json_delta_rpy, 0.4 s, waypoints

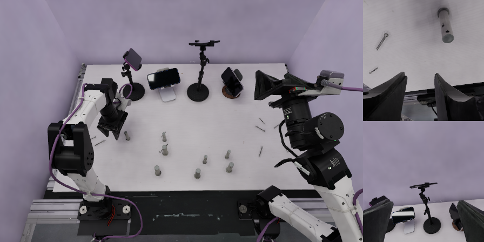R 240 -234 495, 96 10 28, 19 -93 -30, 86. L 282 296 93, 3 0 -100, -31 -95 -1, 37. Camera -183 13 960, 52 0 -85, 0 -100 0

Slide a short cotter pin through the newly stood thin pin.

{"right": {"position": {"x": -0.1, "y": 0.1, "z": 0.0}, "rotation": {"roll": 0.0, "pitch": 0.0, "yaw": 0.1}}, "left": {"position": {"x": -60.5, "y": 107.1, "z": -6.1}, "rotation": {"roll": 0.8, "pitch": 1.6, "yaw": -32.3}}}
